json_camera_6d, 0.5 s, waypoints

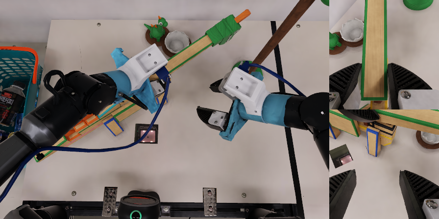R 109 -25 562, -62 -14 77, 50 -83 24, 57. L -21 -88 592, 46 -26 85, 57 82 -6, 31. Camera 690, 0 -28 -96
{"right": {"position": [0.109, -0.025, 0.562], "rotation": [-0.610, -0.535, -0.584, 0.498, -0.832, 0.242], "gripper": 0.057}, "left": {"position": [-0.021, -0.088, 0.592], "rotation": [0.682, -0.510, -0.524, 0.567, 0.821, -0.060], "gripper": 0.031}}

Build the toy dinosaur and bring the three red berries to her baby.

{"right": {"position": [0.109, -0.025, 0.562], "rotation": [-0.610, -0.535, -0.584, 0.498, -0.832, 0.242], "gripper": 0.057}, "left": {"position": [-0.021, -0.092, 0.596], "rotation": [0.687, -0.507, -0.520, 0.564, 0.824, -0.058], "gripper": 0.000}}
